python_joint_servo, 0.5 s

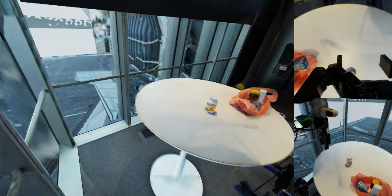R joints -5 -29 -1 -144 -3 113 8, 380 -51 306, -1 -2 -100, 21 98 -2, 66. Camera 291 550 427, 74 -45 -50, -51 -86 2
arm.servo_j([-0.092, -0.513, -0.023, -2.507, -0.048, 1.966, 0.145])
arm.gripper.move(0.066)

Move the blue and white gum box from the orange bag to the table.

arm.servo_j([-0.197, -0.338, -0.055, -2.413, -0.083, 2.032, 0.335])
